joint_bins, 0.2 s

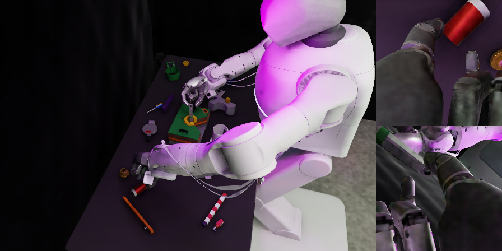R joints 32 -36 41 84 -81 3 24, 421 -16 148, -15 95 -27, -99 -15 0, 25, tips -48 -76 200, -46 -108 198, -28 -77 98, -6 -78 91, 12 -85 82. L joints 101 -50 -45 76 -130 -7 2, 530 335 47, 28 37 -88, 81 -58 1, 42, tips -51 71 198, -49 123 198, -26 79 99, -6 81 93, 13 87 83. Camera 227 890 994, 16 -67 -72, -97 -22 0

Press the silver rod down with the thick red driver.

128 128 128 128 128 128 128 76 128 128 128 128 128 128 128 128 128 128 128 128 128 128 128 129 129 127 127 121 129 129 119 128 128 128 128 128 128 128 128 128 128 128 128 128 128 128
